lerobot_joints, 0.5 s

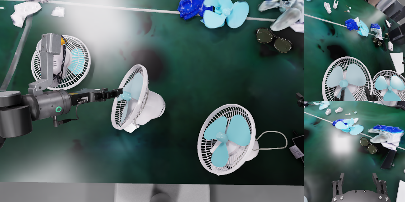R joints -22 24 47 -110 0 34 68, 371 -425 162, 76 30 -57, 38 -93 1, 70. L joints -1 69 12 -129 -123 43 29, 361 137 200, 38 -61 -69, -25 -79 56, 53. Camera 147 -4 851, 27 4 -96, 1 -100 -4
{"right_j1.pos": -22.0, "right_j2.pos": 24.0, "right_j3.pos": 47.3, "right_j4.pos": -110.3, "right_j5.pos": -0.1, "right_j6.pos": 34.5, "right_j7.pos": 67.7, "right_grip.pos": 100, "left_j1.pos": -1.2, "left_j2.pos": 68.9, "left_j3.pos": 12.2, "left_j4.pos": -128.6, "left_j5.pos": -122.7, "left_j6.pos": 43.2, "left_j7.pos": 28.7, "left_grip.pos": 76}

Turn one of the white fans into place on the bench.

{"right_j1.pos": -22.0, "right_j2.pos": 24.0, "right_j3.pos": 47.3, "right_j4.pos": -110.3, "right_j5.pos": -0.1, "right_j6.pos": 34.5, "right_j7.pos": 67.7, "right_grip.pos": 100, "left_j1.pos": -7.0, "left_j2.pos": 64.2, "left_j3.pos": 17.4, "left_j4.pos": -129.3, "left_j5.pos": -125.9, "left_j6.pos": 43.0, "left_j7.pos": 35.5, "left_grip.pos": 68}
